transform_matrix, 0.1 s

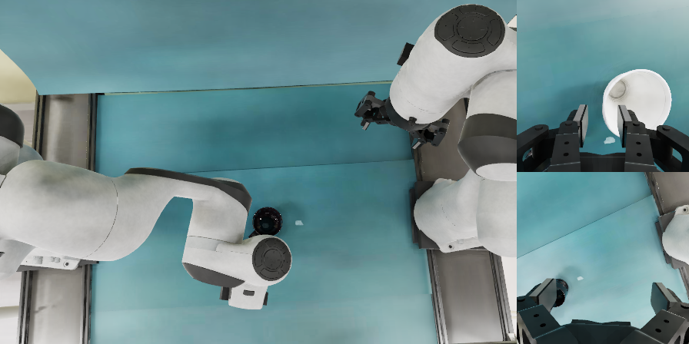R 100 -244 399, -2 -1 -100, -43 -90 2, 85. L -103 55 110, 3 23 -97, 17 96 23, 28. Camera -157 6 1180, 24 -1 -97, -4 -100 0
right matrix: 0.903 -0.429 -0.023 0.100 -0.429 -0.903 -0.009 -0.244 -0.017 0.018 -1.000 0.399; gripper: 0.085
left matrix: -0.985 0.169 0.034 -0.103 0.172 0.959 0.226 0.055 0.006 0.229 -0.973 0.110; gripper: 0.028

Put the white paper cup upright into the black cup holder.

right matrix: 0.903 -0.429 -0.024 0.100 -0.429 -0.903 -0.008 -0.244 -0.018 0.018 -1.000 0.399
left matrix: -0.984 0.176 0.042 -0.103 0.181 0.958 0.223 0.056 -0.001 0.227 -0.974 0.097
